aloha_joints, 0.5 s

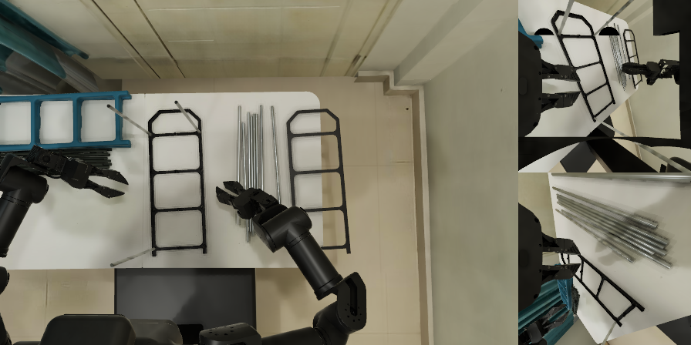R joints -5 -62 29 -109 115 -43 -8, 383 -192 90, 34 58 -74, -57 75 33, 24. L joints -33 40 -41 -77 3 -6 -85, 388 124 130, -25 -66 -71, -93 36 0, 26. Camera 319 -307 1434, 9 0 -100, -1 -100 0
[-0.574, 0.696, -0.711, -1.345, 0.053, -0.099, -1.481, 0.24, -0.095, -1.083, 0.498, -1.907, 1.999, -0.754, -0.140, 0.22]

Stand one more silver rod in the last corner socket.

[-0.574, 0.696, -0.711, -1.345, 0.053, -0.099, -1.481, 0.25, -0.331, -0.908, 0.519, -1.707, 1.899, -1.075, 0.071, 0.21]
